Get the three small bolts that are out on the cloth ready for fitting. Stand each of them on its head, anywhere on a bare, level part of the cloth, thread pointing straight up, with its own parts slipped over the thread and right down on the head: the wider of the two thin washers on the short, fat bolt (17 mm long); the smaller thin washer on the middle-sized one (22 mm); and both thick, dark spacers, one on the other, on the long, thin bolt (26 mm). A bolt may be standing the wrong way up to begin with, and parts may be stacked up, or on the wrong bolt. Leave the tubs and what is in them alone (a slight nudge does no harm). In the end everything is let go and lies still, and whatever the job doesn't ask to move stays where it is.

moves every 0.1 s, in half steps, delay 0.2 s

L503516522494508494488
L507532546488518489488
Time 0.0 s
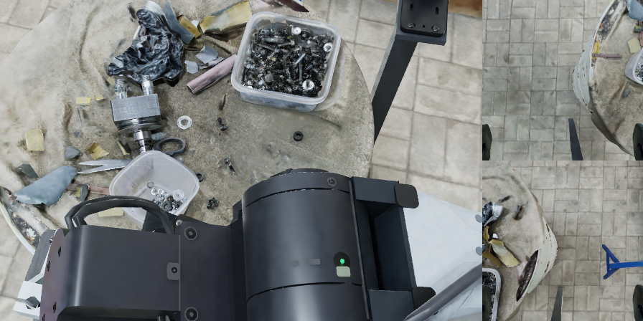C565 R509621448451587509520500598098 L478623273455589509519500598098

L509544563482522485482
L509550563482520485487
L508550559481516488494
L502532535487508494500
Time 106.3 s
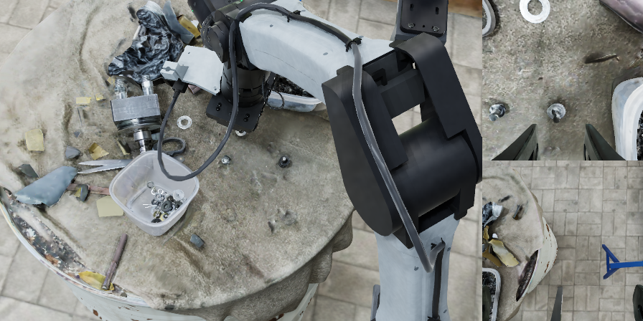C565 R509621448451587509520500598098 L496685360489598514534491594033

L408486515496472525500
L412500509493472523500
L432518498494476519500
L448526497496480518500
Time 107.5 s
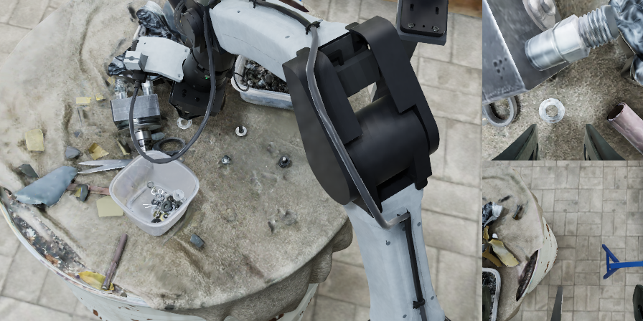C565 R509621448451587509520500598098 L479693364469595505515500599033

L487522487
L487522487
L490520489
L490514489
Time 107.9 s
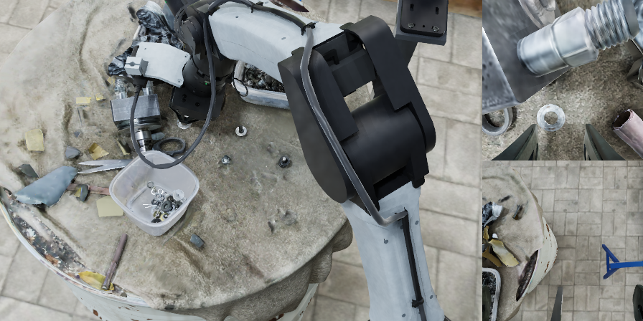C565 R509621448451587509520500598098 L479696364469595505515500599033

L490508489
L488504489
L488504489
L488502489
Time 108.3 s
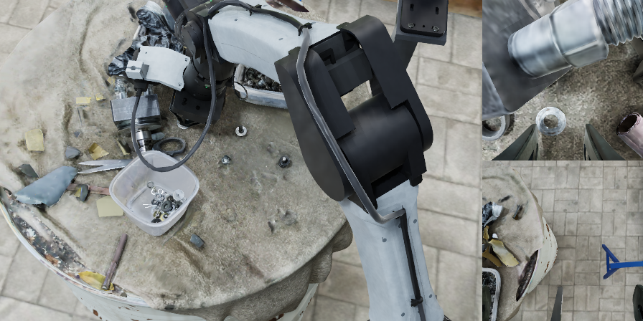C565 R509621448451587509520500598098 L479697364469595504515500599033

L488502489
L490502491
L494502494
L499502496
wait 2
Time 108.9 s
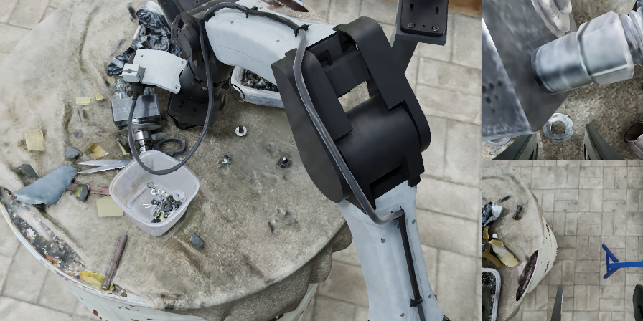C565 R509621448451587509520500598098 L478697363468595503514501599033

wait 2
L498504501
L497510499
L497516499
L501518497
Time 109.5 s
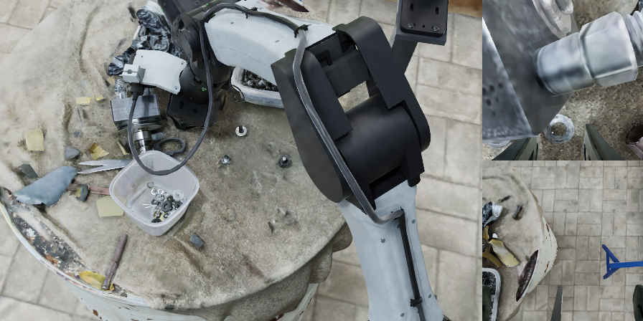C565 R509621448451587509520500598098 L477698363468595504514501599033

L501512497
L501506497
hold
hold
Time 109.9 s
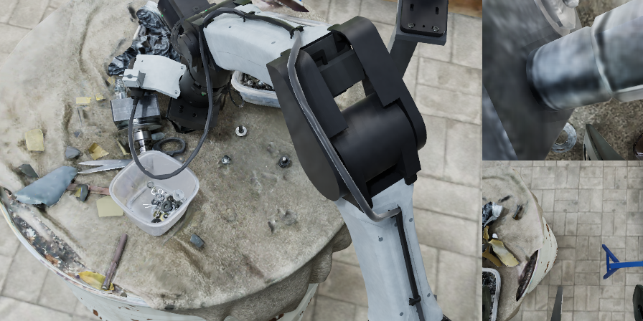C565 R509621448451587509520500598098 L477700362468595503513501599033

L500502500500500500485
L500502500500500500485
L502502499500500500493
hold
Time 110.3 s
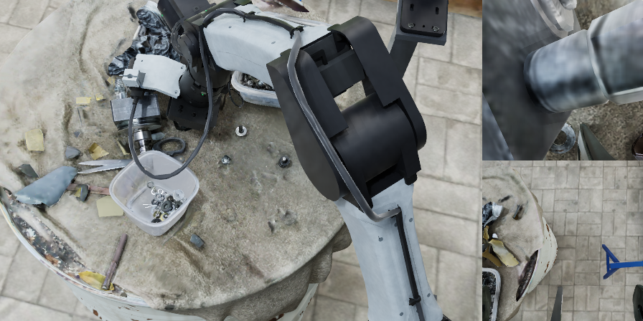C565 R509621448451587509520500598098 L477700363468595504513501599022

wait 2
L496484506503500501507
L492466513506500504500
L497438516508500506500
L500410517508500506500
L516404497508502506500
L529400486513504508500
L542404469513506508500
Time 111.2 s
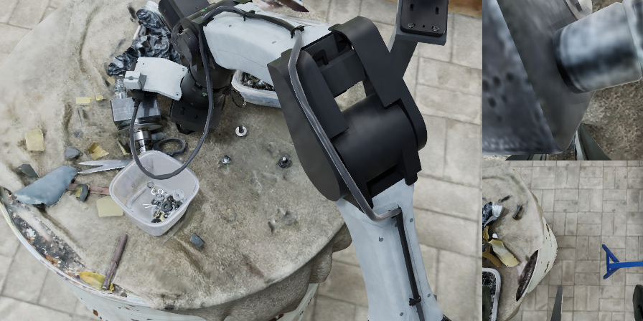C565 R509621448451587509520500598098 L479698360470595500513504599022

L535428479511504507500
L538450481508506506500
L543464477508506504500
L545464472508506504500
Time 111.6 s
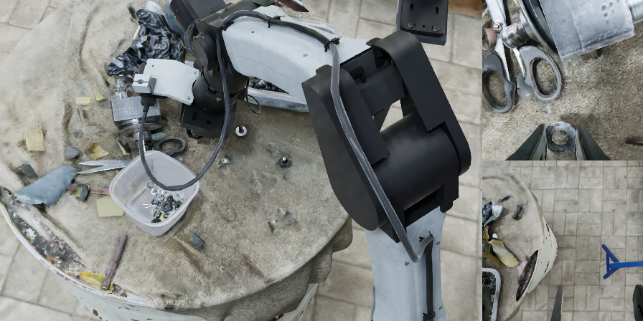C565 R509621448451587509520500598098 L484691353469595502514503599022

L535456484510506505500
L529456492510506505500
L520460504510504505500
L514472510510504505500
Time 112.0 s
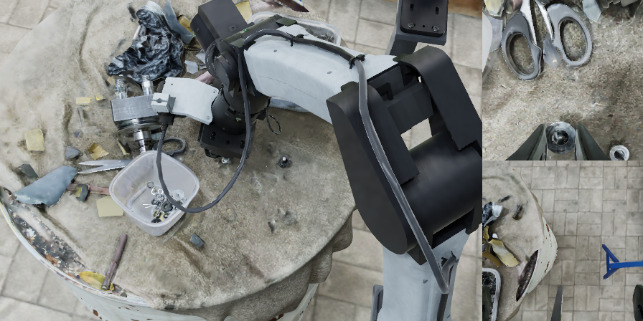C565 R509621448451587509520500598098 L490691346470595500515504599022

L509478514510504505500
L510482511510504505500
L509480514510504505500
L509480514510504505500
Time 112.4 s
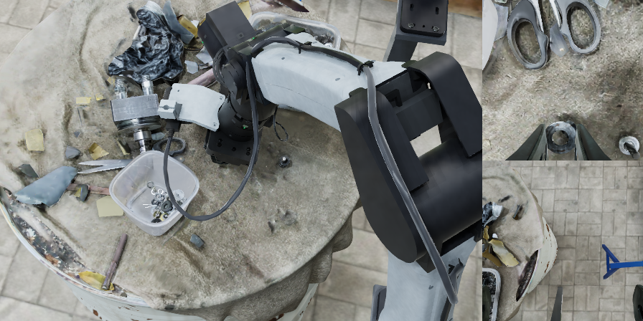C565 R509621448451587509520500598098 L492693344470595501515504599022

L507480514510504505500
L507478514510504505500
L506474517508504506500
L505470520510504505500
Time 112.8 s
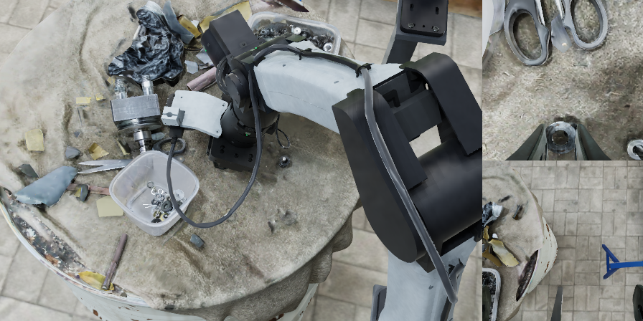C565 R509621448451587509520500598098 L492695344470595501516504599022

L504468518508504506500
L504468518508504504500
L506468517508504504500
L506468517508504504500
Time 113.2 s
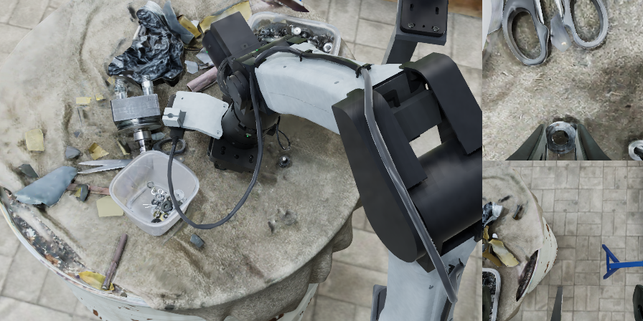C565 R509621448451587509520500598098 L492695344469595501516504599022

L503470516508502504500
L499478511507502502500
L498488507
L499494504
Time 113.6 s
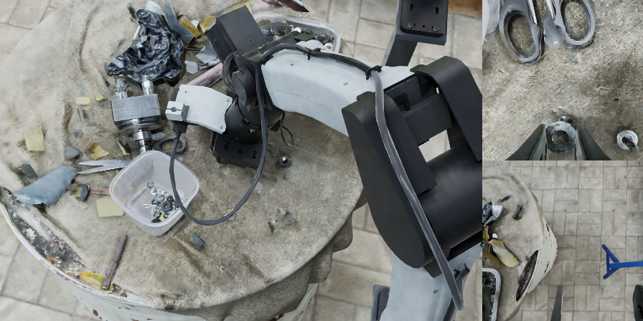C565 R509621448451587509520500598098 L493692345468595504517501599022

L499496504
L499496504
L499496504
L499496504
L499496504
L499498504
L498498505
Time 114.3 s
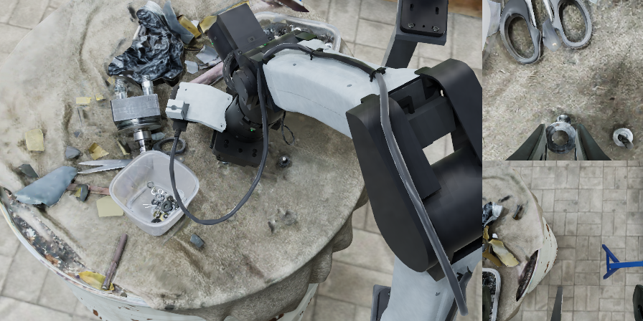C565 R509621448451587509520500598098 L493692345468595505517501598022

L497498503
L497498503
hold
hold
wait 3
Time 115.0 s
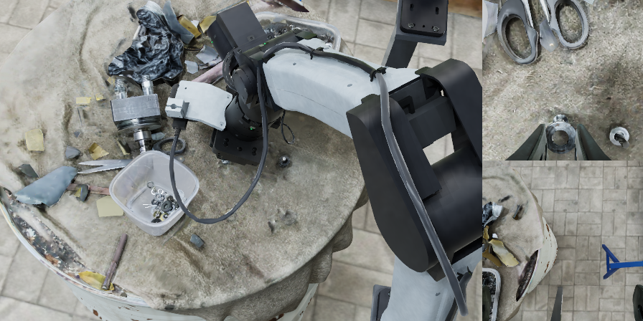C565 R509621448451587509520500598098 L493691346468595506517500598022

L498506501
L496512499
L496516499
L497518499
L500522494
L501524491
L502524489
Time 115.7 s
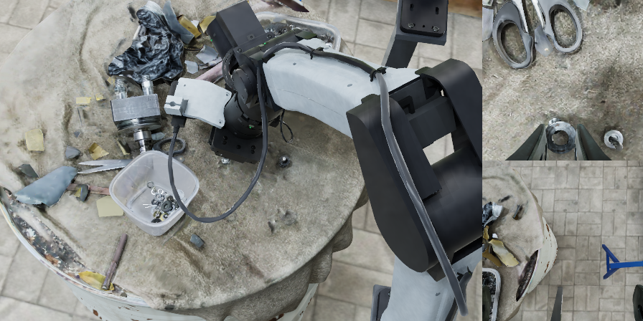C565 R509621448451587509520500598098 L492691347467594508518498598022

L502526489493500498500
L504526488493500498500
L504526486493500498500
L504526486493500498500
L505526484492500496500
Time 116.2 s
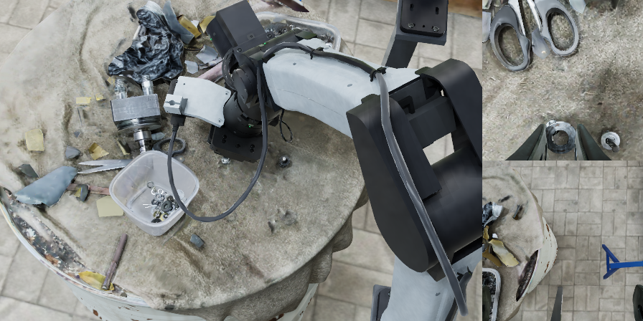C565 R509621448451587509520500598098 L492691348466594509518497598022

L505526484492498496500
L506522485492498496500
L503512490
L500504494
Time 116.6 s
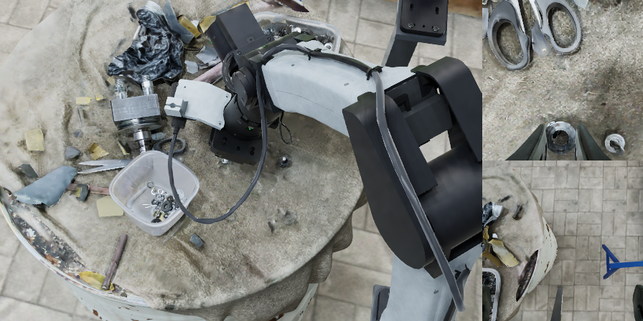C565 R509621448451587509520500598098 L493693347468594507518499598022

L499502496
L499500496
L499500496
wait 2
L501506496
L502510495497500499500
L502514495
L501512497496500499500
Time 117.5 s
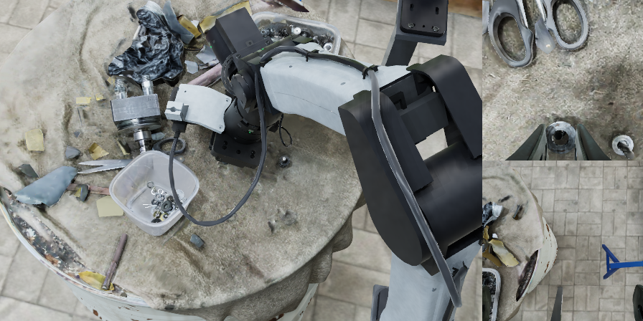C565 R509621448451587509520500598098 L493694346468595505518500598022

L500508500
L497502503
L497498503
L498496505
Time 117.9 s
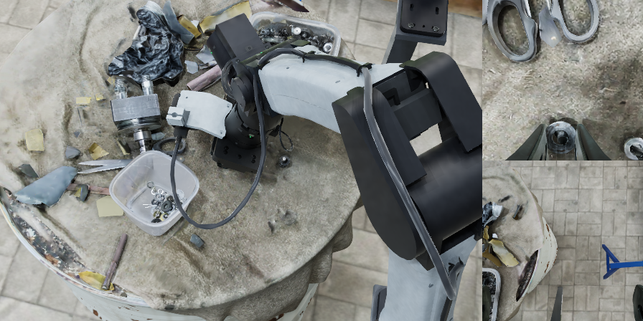C565 R509621448451587509520500598098 L493697345469595503518503598022

L498496505
L498496505
L498496505
L498496505
L498496505
L498496505
L498496505
L499496504
L498496505
L500502506
L503506508
L503506508
L502504506
L501502504
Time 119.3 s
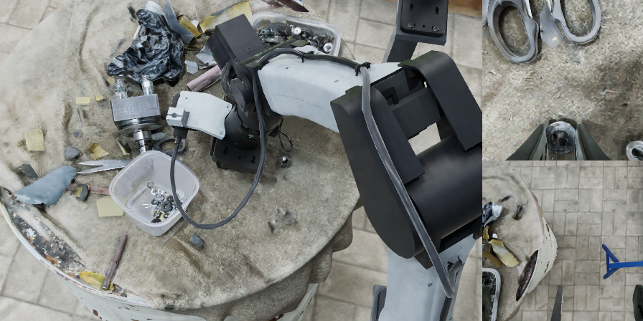C565 R509621448451587509520500598098 L493697345469595503518503598022

L502502506
L501502504
hold
hold
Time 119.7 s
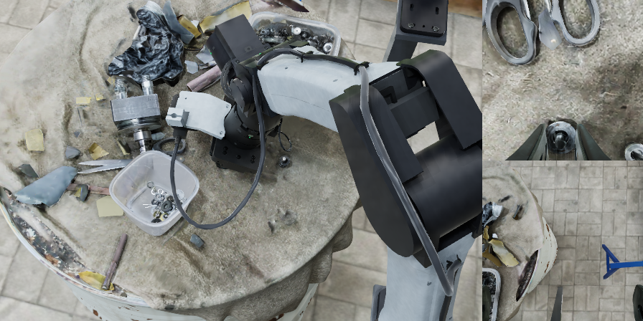C565 R509621448451587509520500598098 L493697345469595503517503599022

hold
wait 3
L502500499500500500518
L500500500500500500518
L500500500500500500510
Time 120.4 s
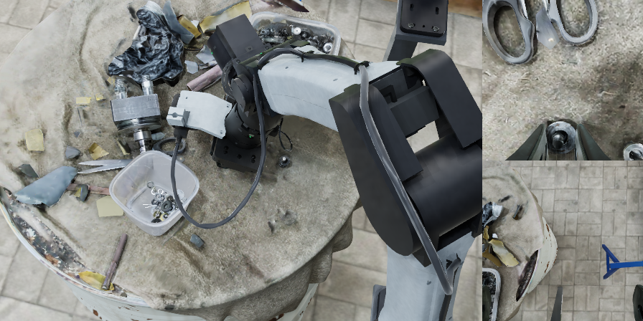C565 R509621448451587509520500598098 L493697346469595503517502598029

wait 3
L496484508504500501500
L491468516510500503500
L491458516510500505500
L493448515513500506500
L491422516513500506513
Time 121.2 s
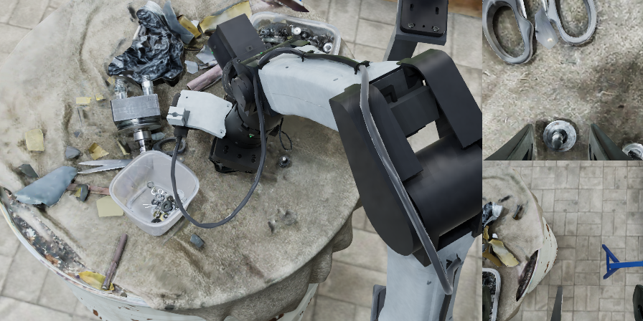C565 R509621448451587509520500598098 L493697346468595504517502598039

L491396518513500506513
L480374498515502506518
L474366473515504506512
L477392445509506501518
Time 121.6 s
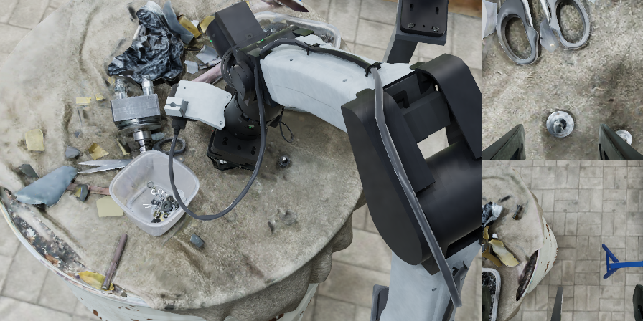C565 R509621448451587509520500598098 L493688346468595504518501598058

L478420431506506498513
L489446425500510494506
L499466448500510494500
L490448440503512497512
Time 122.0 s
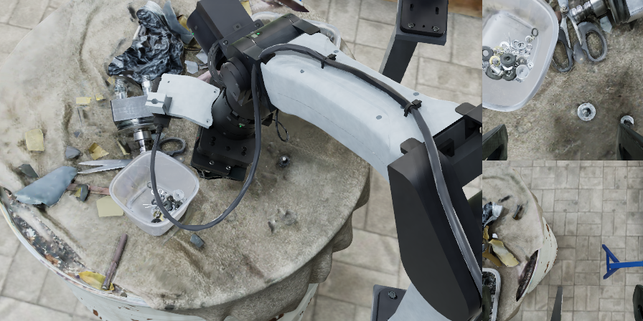C565 R509621448451587509520500598098 L488675336467594505517501599076

L483426426506512498512
L473408403508512499516
L469400405509516501510
L471402409509518501505
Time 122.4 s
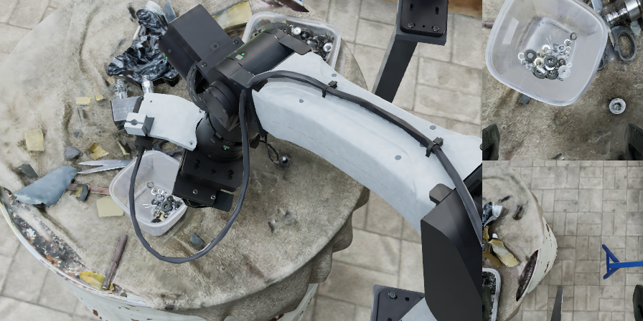C565 R509621448451587509520500598098 L485667323470595503518502598093

L473408408509520501500
L477412409507522502500
L480412410507524502500
L484426434508524504500
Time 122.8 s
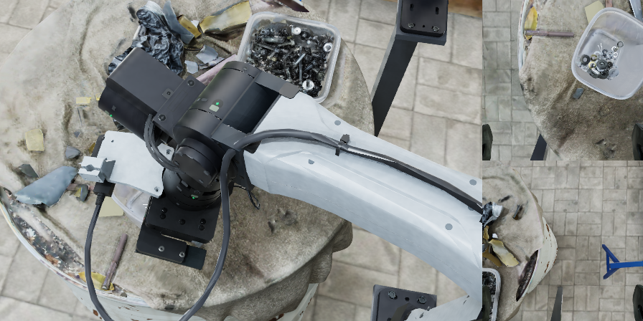C565 R509621448451587509520500598098 L479655304472596503519503598097

L491442461508522504500
L499456479508520504500
L501464485508516504500
L503472490508512504500
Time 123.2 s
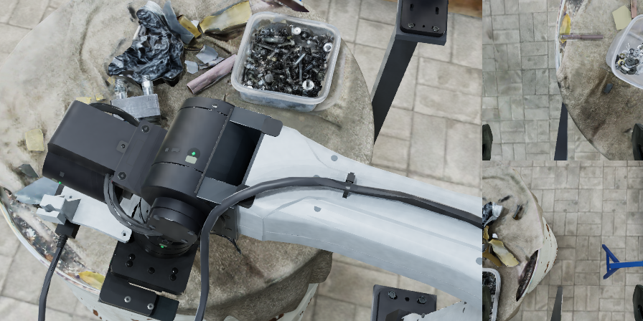C565 R509621448451587509520500598098 L476647294473596504525503597097

L508482497506508500500
L511490501506506498500
L513494500506504498500
L513498500505504496500
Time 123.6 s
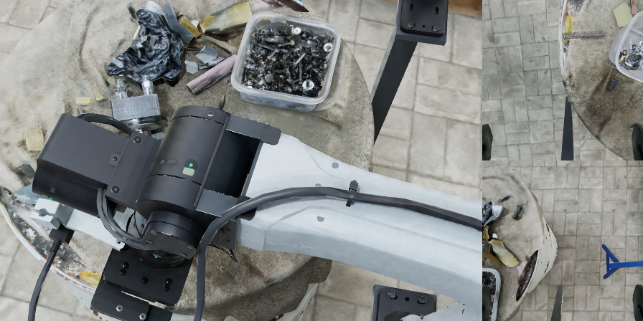C565 R509621448451587509520500598098 L476647293474596505528503596097

L515502499505504496500
L515502499505504496500
L515502499505502496500
L515502499505502496500
L515502499505502496500
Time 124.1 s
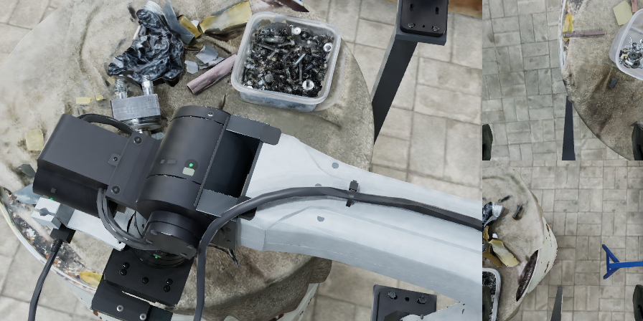C565 R509621448451587509520500598098 L476647293474596505528503596097

L515502499507502496500
L515502499505502496500
L515502499505502496500
L513500500
L508496499
L504496499
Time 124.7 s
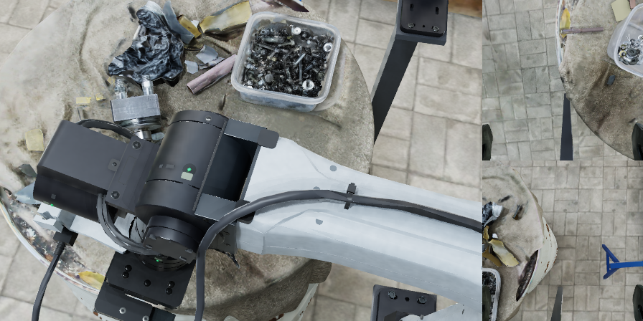C565 R509621448451587509520500598098 L477648293476597506529501596097

hold
hold
hold
hold
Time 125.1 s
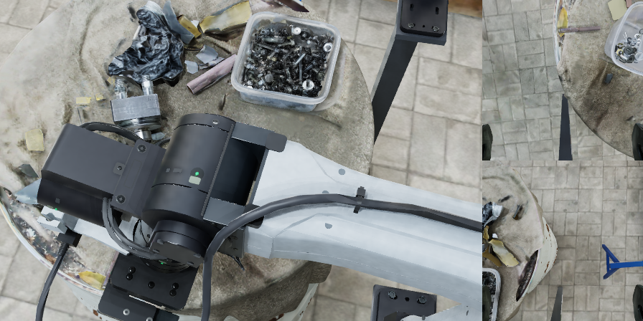C565 R509621448451587509520500598098 L478647292476597508529500596097

hold
hold
hold
hold
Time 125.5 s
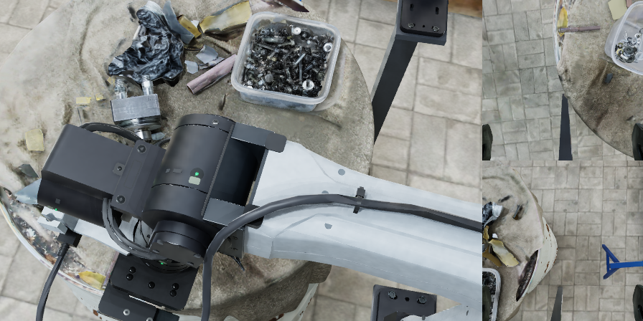C565 R509621448451587509520500598098 L478647292476597508529500596097

hold
hold
hold
hold
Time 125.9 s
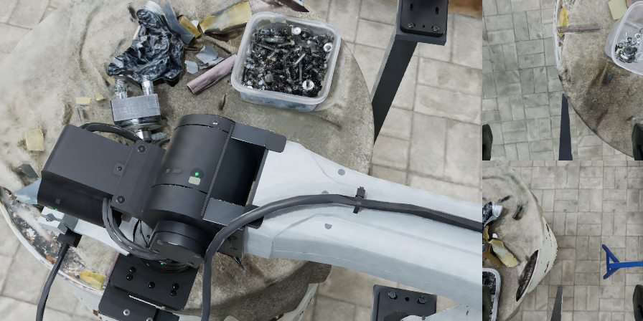C565 R509621448451587509520500598098 L478647292476597508529500596097

hold
hold
hold
hold
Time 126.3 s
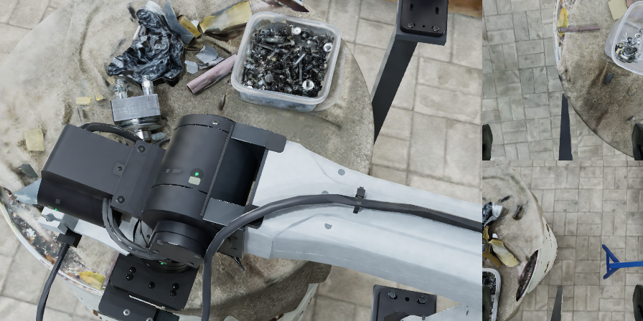C565 R509621448451587509520500598098 L478647292476597508529500596097

done
